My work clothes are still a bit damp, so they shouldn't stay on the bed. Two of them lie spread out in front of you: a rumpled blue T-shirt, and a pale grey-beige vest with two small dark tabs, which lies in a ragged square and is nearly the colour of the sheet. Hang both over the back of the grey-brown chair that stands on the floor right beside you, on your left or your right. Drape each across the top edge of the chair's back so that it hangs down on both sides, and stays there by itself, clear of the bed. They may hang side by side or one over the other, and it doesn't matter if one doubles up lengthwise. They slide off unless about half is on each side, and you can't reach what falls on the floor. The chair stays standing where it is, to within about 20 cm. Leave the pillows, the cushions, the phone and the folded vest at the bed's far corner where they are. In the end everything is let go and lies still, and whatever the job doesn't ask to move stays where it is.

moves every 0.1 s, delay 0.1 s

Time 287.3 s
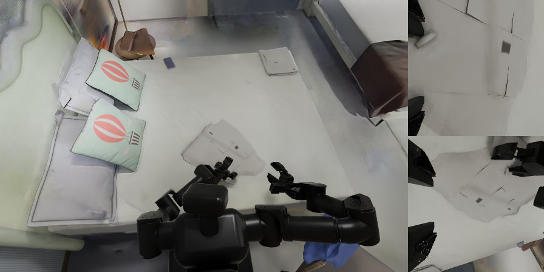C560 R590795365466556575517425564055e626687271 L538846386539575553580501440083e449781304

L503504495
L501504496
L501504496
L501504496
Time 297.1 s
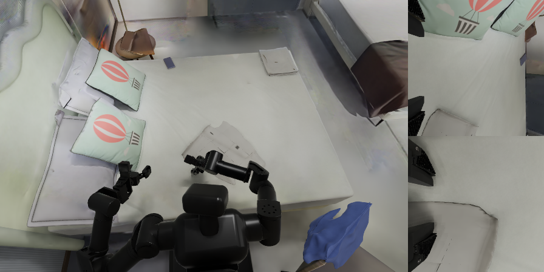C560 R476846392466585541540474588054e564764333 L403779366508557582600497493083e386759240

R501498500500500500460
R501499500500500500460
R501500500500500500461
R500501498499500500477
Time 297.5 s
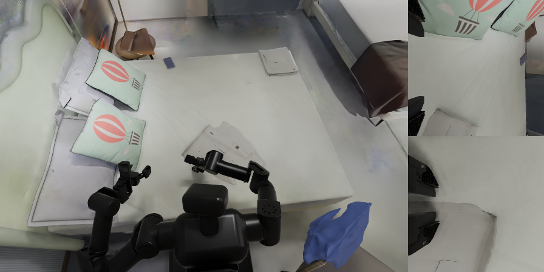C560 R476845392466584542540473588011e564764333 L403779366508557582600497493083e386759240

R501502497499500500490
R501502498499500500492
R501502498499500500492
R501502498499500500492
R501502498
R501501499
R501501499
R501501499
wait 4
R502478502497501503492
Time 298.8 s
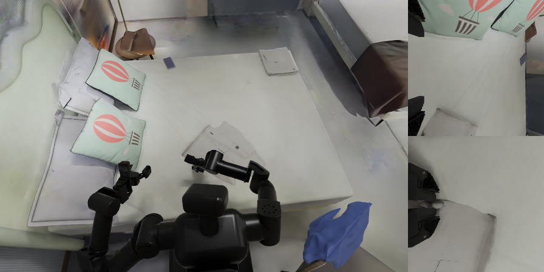C560 R476845392466585541540474588010e565763334 L403779366508557582600497493083e386759240

R503455505494502506492
R502437514496502509492
R502433517497502511492
R504435514496501511492
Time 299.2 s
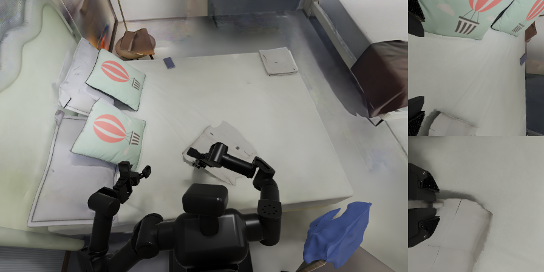C560 R478827392458585532544489589010e571758336 L403779366508557582600497493083e386759240

R505435512496501510492
R508435511497502510492
R510436510497502511492
R515438508497502511492
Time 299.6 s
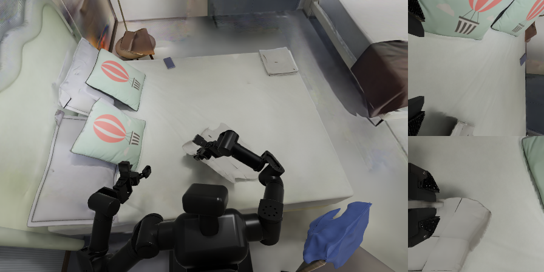C560 R482804394447582524546504589010e578751338 L403779366508557582600497493083e386759240

R518439506498502511492
R524442503498502510492
R528444501498502510492e534475493
R533447499499503509492e538473489
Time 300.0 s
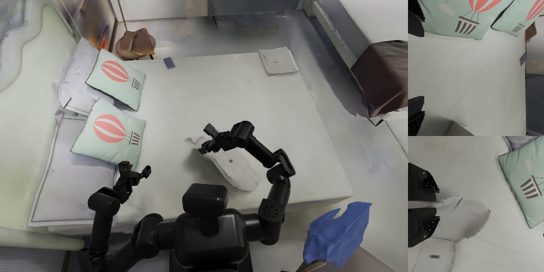C560 R491782393436575519546518587010e589744337 L403779366508557582600497493083e386759240

R536450499499504508492
R537454495498503507492
R540455494498504507492
R542458492499505506492e536474474
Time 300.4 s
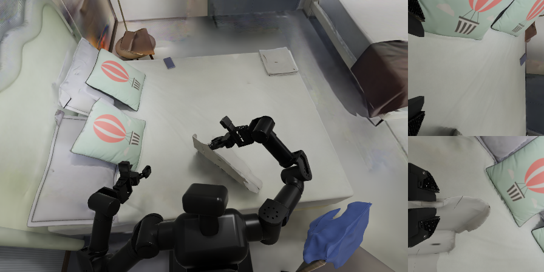C560 R507765390430569517548528583010e603735330 L403779366508557582600497493083e386759240

R543460491499505506492e536472471
R538469493499505504492
R531475494499505503492
R529477494499505503492
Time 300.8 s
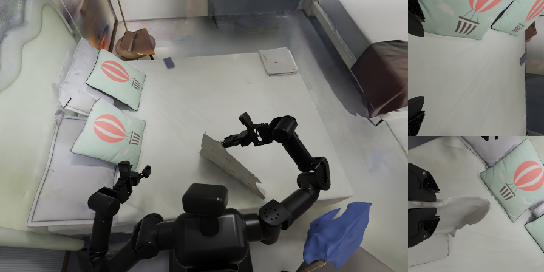C560 R523754386427566519552535578009e615727321 L403779366508557582600497493083e386759240

R519483498500503502492
R520485497500504502492e513484482
R526483494499505502492e517481474
R533481495500506502492
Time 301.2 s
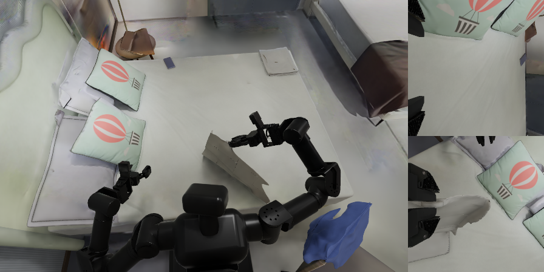C560 R533748383426564521555539574009e621722313 L403779366508557582600497493083e386759240

R519487496501504502492
R520488496501505501492
R525486493499506502492
R533483493500507502492
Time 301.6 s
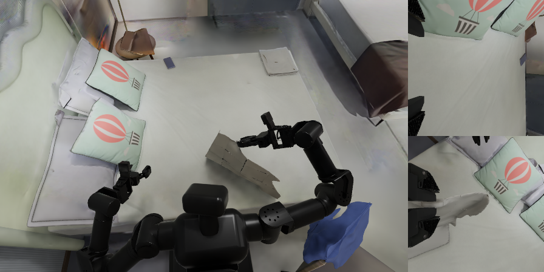C560 R543744380426563525559542569009e626717304 L403779366508557582600497493083e386759240

R521488497501505502492
R521489496501505502492
R526487491499507502492
R533485491499509502492
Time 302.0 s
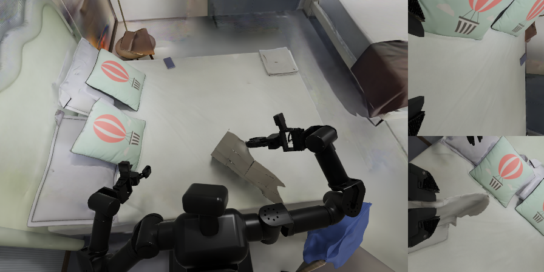C560 R554739377427561530563546562010e630713294 L403779366508557582600497493083e386759240

R521489496501505502492
R521490496501506502492
R527490492500508502492
R531488491500509502492
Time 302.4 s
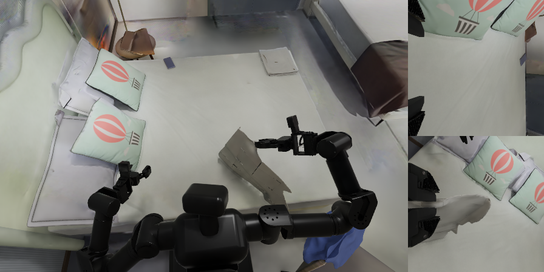C560 R565736374428559536568549555009e631708283 L403779366508557582600497493083e386759240

R520491494500506501492
R516491495500505501492
R516491495501505502492
R517491496501505502492
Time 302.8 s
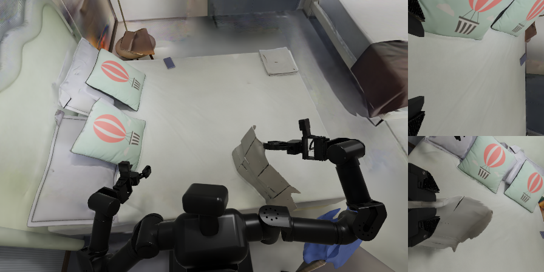C560 R574733371430558542571552548009e631704273 L403779366508557582600497493083e386759240

R512492497501504501492
R509493498501503501492e497490488
R508493499501503500492e497491489
R507495499
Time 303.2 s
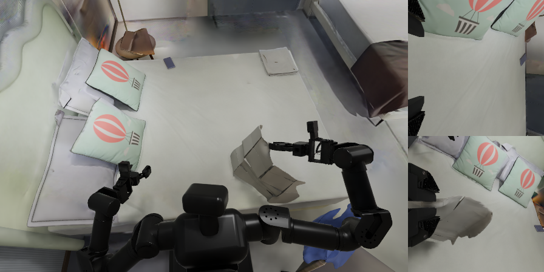C560 R578732370431557544572553544009e630701269 L403779366508557582600497493083e386759240

R506495498501502500492
R507494499502502501492
R506494499502502501492
R504495500
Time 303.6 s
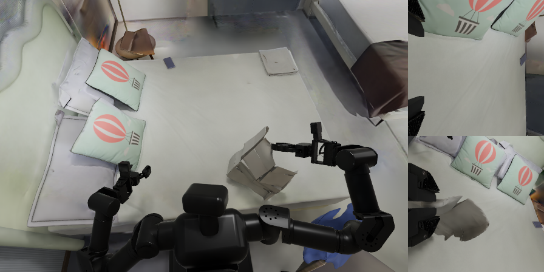C560 R580731368431556546573554543009e630700266 L403779366508557582600497493083e386759240

R501496501
R500496502
R500496502
R500496502
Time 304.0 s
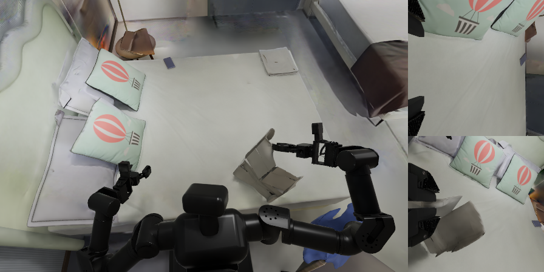C560 R581731368431556546573554542009e630700265 L403779366508557582600497493083e386759240

R500496502
R500497502
R500498501
hold
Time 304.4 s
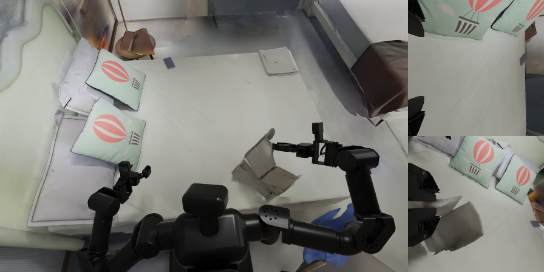C560 R581730369432556547573553543009e630700265 L403779366508557582600497493083e386759240

hold
hold
hold
hold
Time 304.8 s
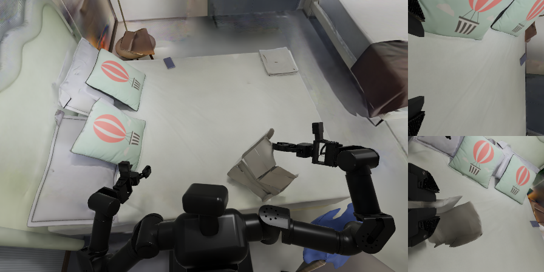C560 R581730369432556547573553543009e630700265 L403779366508557582600497493083e386759240

hold
hold
hold
hold
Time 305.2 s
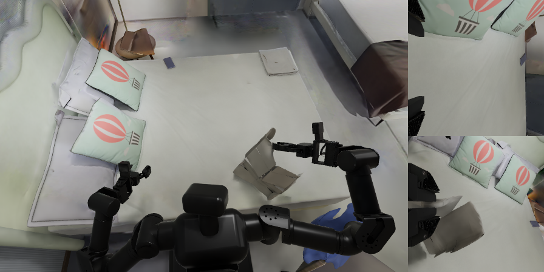C560 R581730369432556547573553543009e630700265 L403779366508557582600497493083e386759240

hold
hold
hold
hold
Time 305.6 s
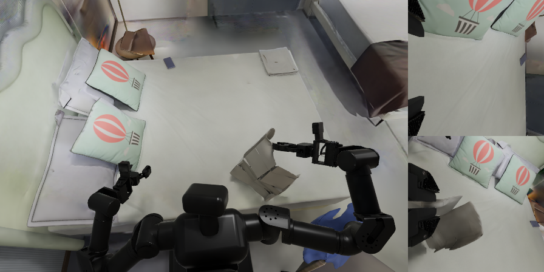C560 R581730369432556547573553543009e630700265 L403779366508557582600497493083e386759240

hold
hold
hold
hold
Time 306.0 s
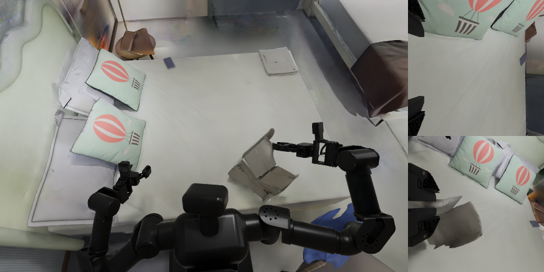C560 R581730369432556547573553543009e630700265 L403779366508557582600497493083e386759240

hold
hold
hold
hold
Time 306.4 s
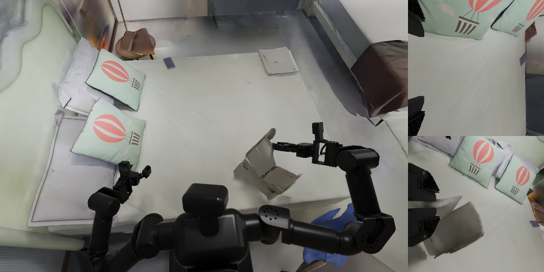C560 R581730369432556547573553543009e630700265 L403779366508557582600497493083e386759240

hold
hold
hold
hold
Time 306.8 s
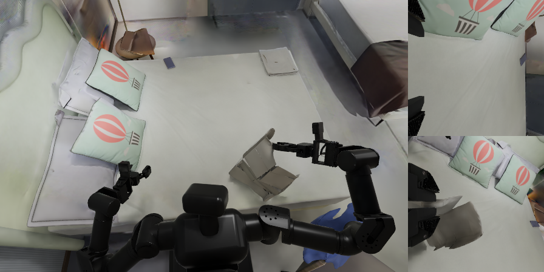C560 R581730369432556547573553543009e630700265 L403779366508557582600497493083e386759240

hold
hold
hold
hold
